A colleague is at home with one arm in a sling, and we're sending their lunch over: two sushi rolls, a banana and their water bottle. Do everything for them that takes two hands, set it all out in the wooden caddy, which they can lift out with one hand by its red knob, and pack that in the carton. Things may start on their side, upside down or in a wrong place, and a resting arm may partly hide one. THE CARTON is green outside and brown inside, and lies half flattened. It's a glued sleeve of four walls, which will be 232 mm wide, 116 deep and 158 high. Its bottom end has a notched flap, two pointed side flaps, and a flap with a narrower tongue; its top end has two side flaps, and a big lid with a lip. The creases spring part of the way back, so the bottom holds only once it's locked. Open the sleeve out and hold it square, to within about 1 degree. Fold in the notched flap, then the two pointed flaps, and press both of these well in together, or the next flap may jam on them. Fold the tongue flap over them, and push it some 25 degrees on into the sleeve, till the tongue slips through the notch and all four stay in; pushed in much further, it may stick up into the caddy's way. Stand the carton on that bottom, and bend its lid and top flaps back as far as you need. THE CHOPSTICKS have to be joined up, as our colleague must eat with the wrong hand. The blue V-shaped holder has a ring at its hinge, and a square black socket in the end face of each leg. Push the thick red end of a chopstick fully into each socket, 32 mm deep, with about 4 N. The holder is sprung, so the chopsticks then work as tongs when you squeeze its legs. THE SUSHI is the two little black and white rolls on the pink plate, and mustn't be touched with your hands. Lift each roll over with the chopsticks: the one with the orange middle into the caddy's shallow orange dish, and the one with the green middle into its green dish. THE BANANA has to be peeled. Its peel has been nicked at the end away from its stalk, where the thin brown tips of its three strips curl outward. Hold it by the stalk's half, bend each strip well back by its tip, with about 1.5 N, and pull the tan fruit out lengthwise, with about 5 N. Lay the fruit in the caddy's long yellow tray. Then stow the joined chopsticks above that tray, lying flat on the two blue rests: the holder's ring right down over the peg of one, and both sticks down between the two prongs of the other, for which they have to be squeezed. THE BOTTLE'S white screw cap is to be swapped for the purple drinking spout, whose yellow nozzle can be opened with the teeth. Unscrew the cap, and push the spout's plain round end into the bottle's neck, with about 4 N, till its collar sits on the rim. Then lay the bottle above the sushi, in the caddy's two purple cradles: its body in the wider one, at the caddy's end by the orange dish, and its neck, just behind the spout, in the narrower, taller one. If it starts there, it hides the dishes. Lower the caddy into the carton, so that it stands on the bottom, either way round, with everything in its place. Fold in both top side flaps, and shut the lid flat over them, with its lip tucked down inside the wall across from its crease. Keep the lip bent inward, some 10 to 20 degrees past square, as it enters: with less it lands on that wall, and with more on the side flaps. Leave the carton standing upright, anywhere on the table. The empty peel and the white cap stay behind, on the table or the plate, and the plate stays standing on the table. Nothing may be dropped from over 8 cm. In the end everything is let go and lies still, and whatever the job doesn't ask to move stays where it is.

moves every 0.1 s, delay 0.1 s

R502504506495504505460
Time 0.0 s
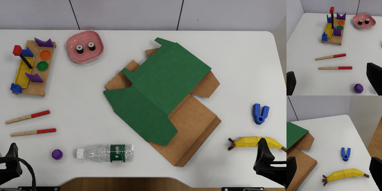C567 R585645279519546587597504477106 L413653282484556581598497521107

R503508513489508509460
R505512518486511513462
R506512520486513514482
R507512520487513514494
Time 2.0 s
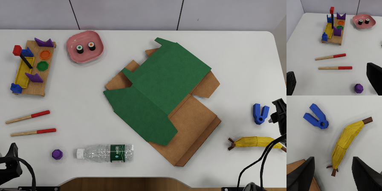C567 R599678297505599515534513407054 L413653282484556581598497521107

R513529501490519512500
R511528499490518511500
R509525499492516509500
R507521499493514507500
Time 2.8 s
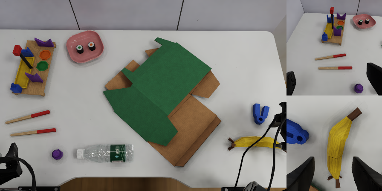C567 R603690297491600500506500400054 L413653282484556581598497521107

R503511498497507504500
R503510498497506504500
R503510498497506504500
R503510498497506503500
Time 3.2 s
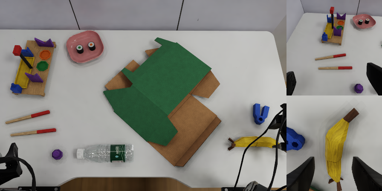C567 R604693296487599497499496400054 L413653282484556581598497521107

R502507499497504502500
R501504500498503502500
R501502500
R501502500
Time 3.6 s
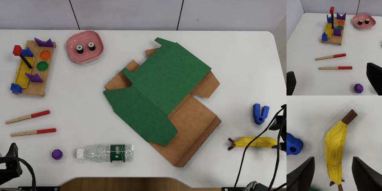C567 R604695296486599496496495400054 L413653282484556581598497521107

R501502500
R500502499
R500502499
R500502499
R500502499
R500502499
R500502499
hold
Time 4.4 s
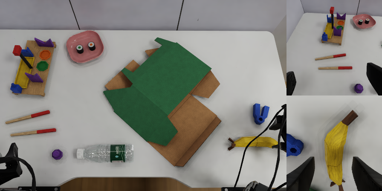C567 R605695296485599495495495400054 L413653282484556581598497521107

hold
hold
R498511500
R497520500
R496520499
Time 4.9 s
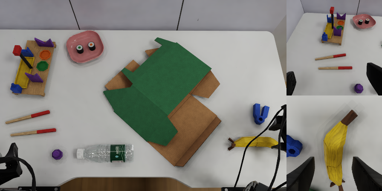C567 R604697296484599495494494400054 L413653282484556581598497521107

R496519499
R496517499
R495516499
R495514499
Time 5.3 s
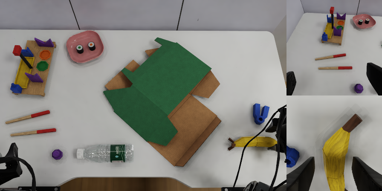C567 R604703296485599496492494400054 L413653282484556581598497521107

R495511499
R495510498
R495510498
R496510499
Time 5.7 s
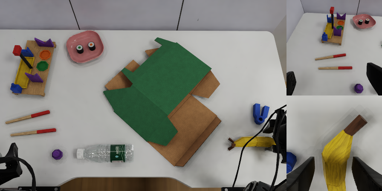C567 R604706296485599496492494400054 L413653282484556581598497521107

R496511499
R496508499
R496505498
R496502498
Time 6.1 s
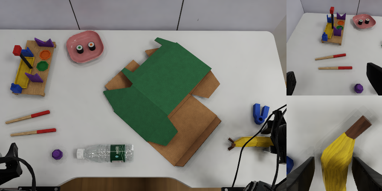C567 R603708297485599496492495400054 L413653282484556581598497521107

R496502497499499501460
R496502497499499501460
R496502497499499501462
R496502497499498500464
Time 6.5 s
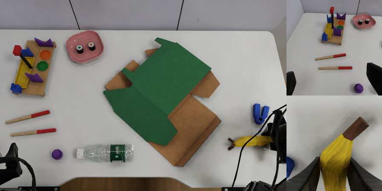C567 R603708297485599496492495400037 L413653282484556581598497521107

R496502497499498500464
R496502497499499501464
R496502497
R496502497
R496502497
R496502497
R496502497
R496502497
R497501497
R497501498
R497501498
R497501498
R497501498
R497501497
R497501497
R498501498
R498501498
R498501498
R498501498
R498501498
R498501498
R498501498
R498490498 L512489508499503493460
R498480498 L523477516498506485460
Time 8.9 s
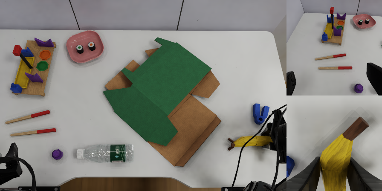C567 R603708297485599496493494400037 L413653282484557581598497521092

R491469501500500502490 L533467523497507479460
R488461509503501502490 L539463527497508476460
R482461516505501503490 L537467526498506478460
R477464520506501504490 L534472523498505481460
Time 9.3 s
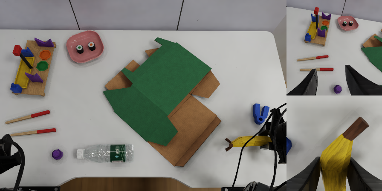C567 R598701296480598493495492400037 L422644288502562578597479515035

R473467522506502506490 L531474522498505483474
R481474519506503504490 L522480516499503488492
R481474519506503504490 L523481517498503488500
R478472521506503504490 L526481518497503487500
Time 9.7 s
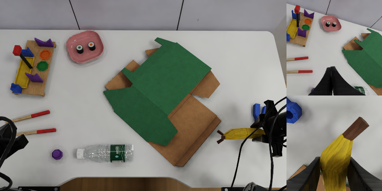C567 R588693300473596496496495400037 L431637294517564575592462512000

R473468523507503506490 L530478521496504486500
R480474520506503504490 L523482517498502489500
R480473519506502505490 L524482518498502488500
R477471521507502505490 L528482519496502487500
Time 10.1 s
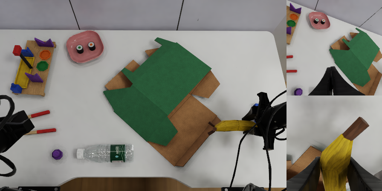C567 R580687304466594499495497400037 L438633299527565571587452511000

R471467523508502506490 L532480522495502486500
R479473519507503505490 L525484517497501489500
R479472519506503505490 L526485517496501489500
R476470520507503506490 L530485518495502487500
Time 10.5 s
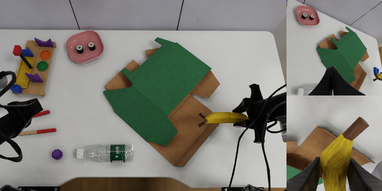C567 R572682308461592502495500400037 L445629304535566567581444513000

R470466523507503507490 L535483521494502486500
R478471519507503505490 L528486517496502489500
R478471519507503505490 L529487517495501489500
R474469520507502506490 L532487518494502488500
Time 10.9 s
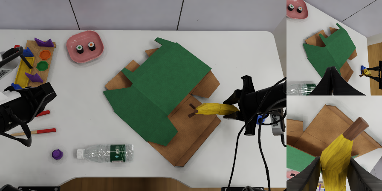C567 R563676312455589505494503400037 L454626309543566561575436517000

R469465522508502508490 L538486520493502486500
R477470519507503506490 L529489516495501489500
R477469518507503506490 L530490515495501489500
R474467520507503507490 L534491516493501489500
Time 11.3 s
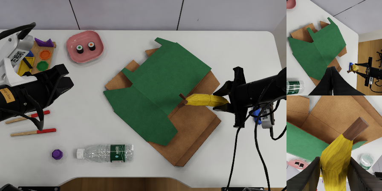C567 R554670316449585509493506400037 L464624314552566554567429522000

R469463522508503508490 L540489518492501487500
R477469519507503506490 L531491515494501490500
R477470520507503507490 L532493515493501490500
R475468522507503507490 L536493515492501489500
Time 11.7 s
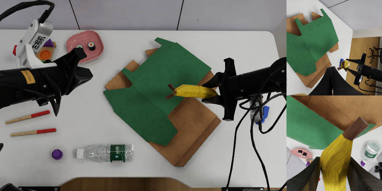C567 R545663320443581511493509401037 L474624319559566547560426529000

R471466524508503508490 L540493515491501488500
R477470521507504507490 L532494512493500490500
R481473519507504506490 L528495510494500492500
R484474518506504506490 L525495509495500493500
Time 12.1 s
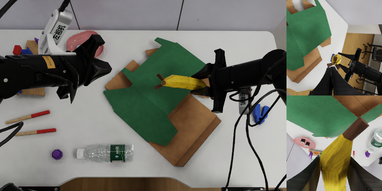C567 R537658323438577513492511401037 L483624323565565541554424536000

R485475517506503505490 L525495509496500493500
R487476516506503505490 L522496508496500494500
R489478515506503504490 L519496507497500494500
R491479514505504504490 L516495506498500495500
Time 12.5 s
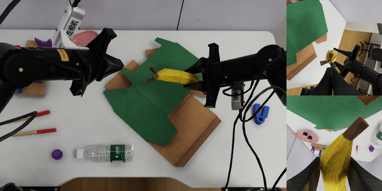C567 R531655326435574515492513401037 L490624325568564536550424541000

R493480513505504504490 L514495505498500495500
R494480513505503504490 L513495505498500496500
R494480512506503503490 L513495505498500496500
R493480512506503503490 L513496505498500496500
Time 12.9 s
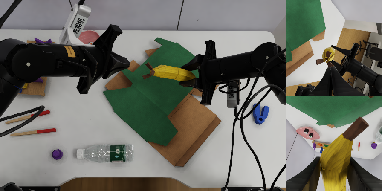C567 R529653327433573516491513401037 L492624326569563535548424543000

R495481511505503503490 L511496503499500496500
R498483511505503503490 L508496502500500497500
R500484510504503502490 L506495502
R501484509504503502490 L505495502
